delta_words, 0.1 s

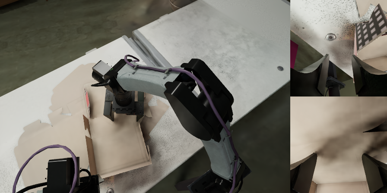R -76 665 255, -3 100 3, 100 3 -1, 86. L -132 606 6, -4 98 18, -14 -18 97, 43. Camera 685, 0 89 46, 100 0 0

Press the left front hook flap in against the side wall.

R right 7 down 10 near 5 tipnear 1 tipright 2 open 1 L left 8 up 2 away 11 tipaway 1 cw 1 tipleft 1
